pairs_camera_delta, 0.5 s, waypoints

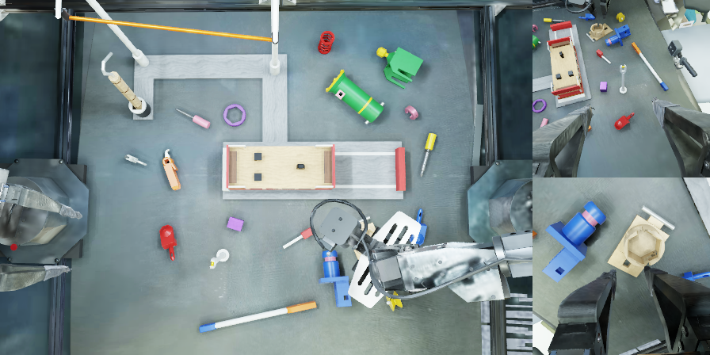R 185 138 752, -2 10 99, 56 -83 9, 26. L -252 82 536, 81 22 54, -21 97 -8, 58. Camera 857, -2 -8 -100

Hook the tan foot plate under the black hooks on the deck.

R: position x=-1 y=+4 z=+34 rotation rx=+0.6 ry=+3.8 rz=+3.2 grip=-1 | L: position x=+0 y=+0 z=+0
